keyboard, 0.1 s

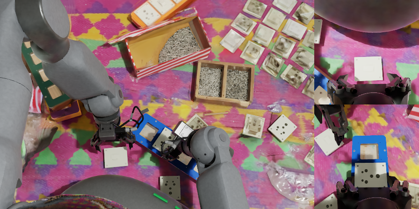R 35 1240 268, -34 91 22, 55 0 83, 75. L -134 1249 245, 2 96 -28, -100 0 -8, 92. Camera 1304, 0 95 31, 100 0 0

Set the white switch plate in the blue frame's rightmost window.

R> d1 f1 z12
